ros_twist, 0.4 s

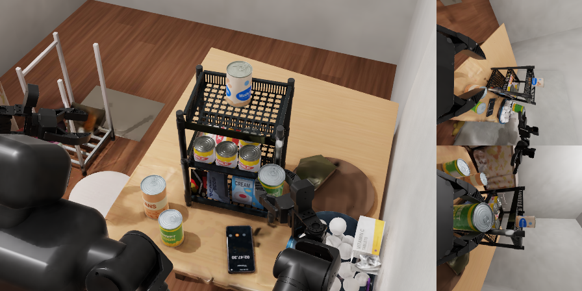R 466 -396 294, 72 68 -13, 69 -72 2, 70. L 459 141 305, 56 -75 -35, -80 -60 0, 76. Camera -389 -563 1337, 64 23 -73, 34 -94 0

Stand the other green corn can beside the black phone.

right_twist: {linear: {x: -0.107, y: 0.200, z: -0.344}, angular: {x: -0.07, y: 0.08, z: 0.13}}
right_gripper: {position: 0.055}
left_twist: {linear: {x: 0.000, y: 0.000, z: 0.000}, angular: {x: 0.00, y: 0.00, z: 0.00}}
left_gripper: {position: 0.076}
